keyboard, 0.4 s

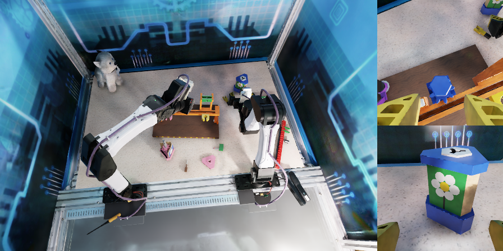R 269 931 687, -1 16 99, 100 -2 2, 79. L -31 744 516, 28 71 65, 91 0 -41, 37. Camera 982, -2 89 47, 100 2 0

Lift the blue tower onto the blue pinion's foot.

R> f6 w4 L> d1 s1
